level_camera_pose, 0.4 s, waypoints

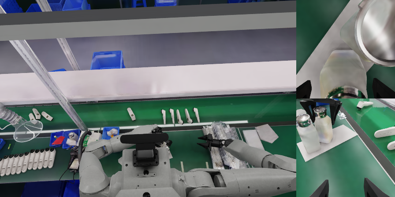R 355 1237 460, -88 37 29, 31 -1 95, 41. L 73 1310 469, 20 97 -12, -55 1 -84, 72. Camera 1400, -2 82 57, 100 2 0
R589809365412537529531499595041 L518827367520597488445501416072

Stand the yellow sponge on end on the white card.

R589809365412537529531499595042 L516821368520597487445500417072
